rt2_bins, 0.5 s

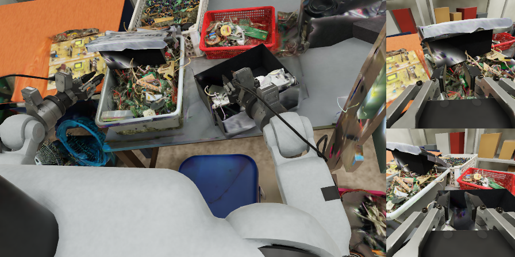R 550 -100 203, 82 49 -29, 50 -86 -2, 29. L 564 323 219, 90 -29 -32, -31 -95 -2, 30. Camera -20 -203 845, 50 24 -83, 12 -97 -21

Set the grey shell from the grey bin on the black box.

0 209 188 139 124 144 181 255 160 182 150 130 136 106 255
